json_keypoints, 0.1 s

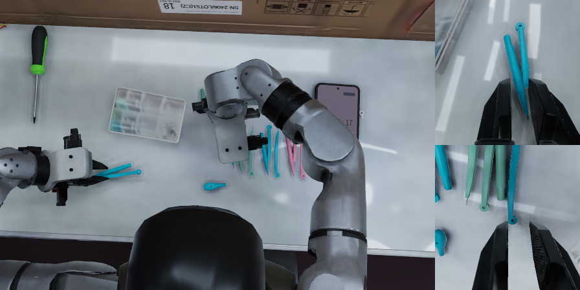R 280 -16 28, -1 0 -100, -20 98 0, 17. L 177 193 24, 8 -70 -71, -99 -13 2, 13. Camera 74 -10 900, 18 1 -98, 4 -100 0
{"right": {"points": [281.5, -16.3, 147.6, 283.8, -34.7, 27.5, 276.4, 1.8, 27.6]}, "left": {"points": [167.4, 277.1, 109.0, 160.5, 190.6, 24.5, 193.2, 194.8, 24.0]}}

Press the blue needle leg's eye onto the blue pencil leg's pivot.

{"right": {"points": [279.2, -21.9, 141.8, 281.2, -39.7, 21.8, 274.5, -4.7, 21.8]}, "left": {"points": [167.5, 277.0, 109.1, 167.2, 191.2, 24.6, 187.0, 193.8, 24.3]}}
